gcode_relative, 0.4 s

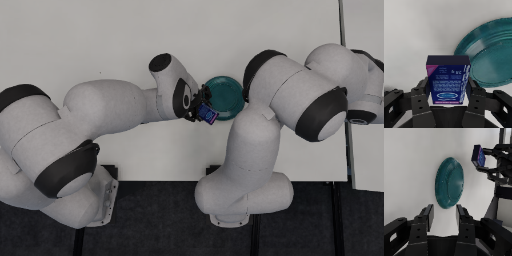R 288 -431 113, 17 82 -54, 11 53 84, 32. L 262 -155 86, -27 -39 -88, 83 -56 0, 48. Camera 77 -117 1206, 11 0 -99, 0 -100 0

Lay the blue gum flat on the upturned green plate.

T2 G91 G1 X30.8 Y-27.9 Z0.4 A0.2 B-0.2 C15.7 S7.9
